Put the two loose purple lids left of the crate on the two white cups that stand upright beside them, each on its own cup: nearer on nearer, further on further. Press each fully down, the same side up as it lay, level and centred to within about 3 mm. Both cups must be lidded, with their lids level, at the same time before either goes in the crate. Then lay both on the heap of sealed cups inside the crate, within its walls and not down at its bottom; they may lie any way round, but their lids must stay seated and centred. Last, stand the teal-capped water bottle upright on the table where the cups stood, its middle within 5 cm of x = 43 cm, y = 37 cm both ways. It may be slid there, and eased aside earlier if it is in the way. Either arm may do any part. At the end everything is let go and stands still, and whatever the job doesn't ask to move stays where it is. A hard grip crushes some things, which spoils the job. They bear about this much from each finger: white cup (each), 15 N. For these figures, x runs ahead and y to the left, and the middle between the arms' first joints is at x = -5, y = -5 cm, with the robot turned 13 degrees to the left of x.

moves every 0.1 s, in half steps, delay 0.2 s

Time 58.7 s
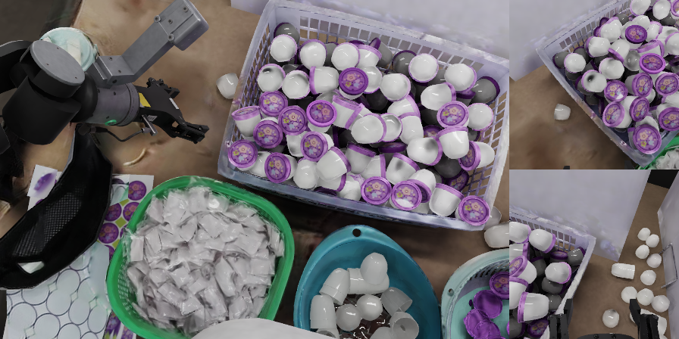C571 R615671318500557582600496503070e579665199 L474674333544584532557501418069e388595260

L441520497503498495500
L422528496501496496500
L447520496
L448518500499496498500
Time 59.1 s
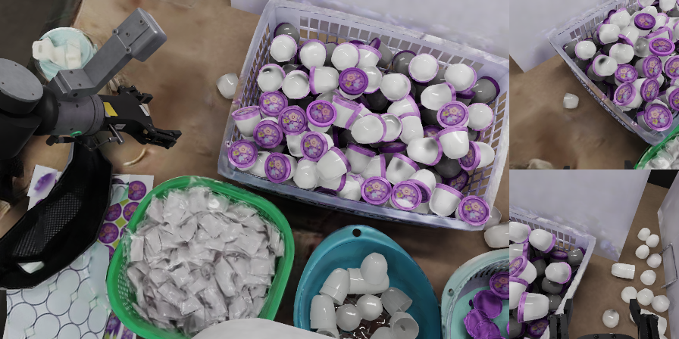C571 R615671318500557582600496503070e579665199 L463678332547582534558501419069e385595251

L440520502503498495500
L420530503503494497500
L446522498
L449520502499498498500
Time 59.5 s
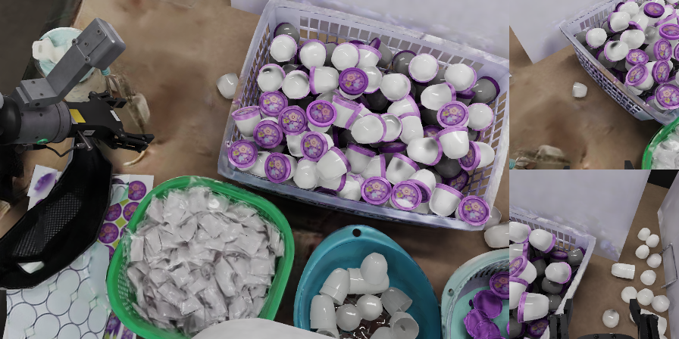C571 R615671318500557582600496503070e579665199 L454681332548580536559501419069e383595245

L442522508503500495500
L420530511503496497500
L447522504e500488500
L449520510500496500500e502490508
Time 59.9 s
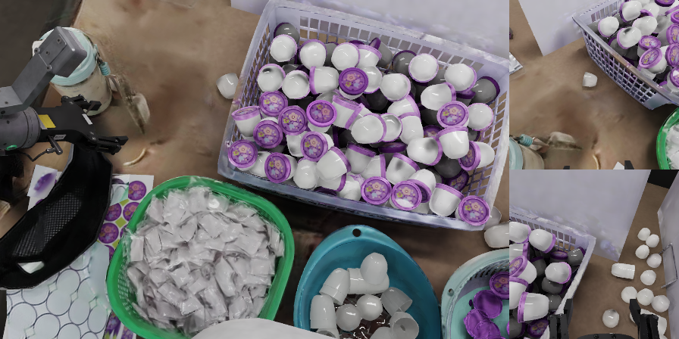C571 R615671318500557582600496503070e579665199 L443685333550578538560500420069e383594242

L442524516501498498500
L428532518501496496500
L454522513
L455522517
